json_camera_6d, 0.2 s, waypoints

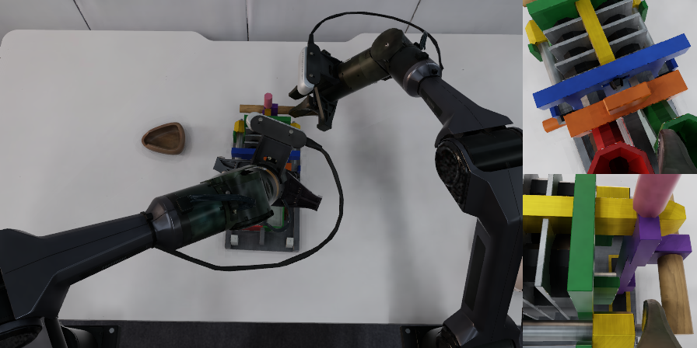R 69 -141 843, -67 25 70, 5 -92 38, 34. L 23 6 693, 20 -10 98, 92 37 -15, 21. Camera 858, 0 -38 -92
{"right": {"position": [0.069, -0.141, 0.843], "rotation": [-0.743, -0.292, -0.603, 0.051, -0.922, 0.383], "gripper": 0.034}, "left": {"position": [0.023, 0.006, 0.693], "rotation": [0.344, -0.925, -0.161, 0.918, 0.368, -0.151], "gripper": 0.021}}

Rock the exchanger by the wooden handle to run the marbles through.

{"right": {"position": [0.054, -0.135, 0.857], "rotation": [-0.742, -0.292, -0.604, 0.046, -0.921, 0.388], "gripper": 0.034}, "left": {"position": [0.013, -0.002, 0.674], "rotation": [0.342, -0.927, -0.155, 0.919, 0.364, -0.152], "gripper": 0.022}}
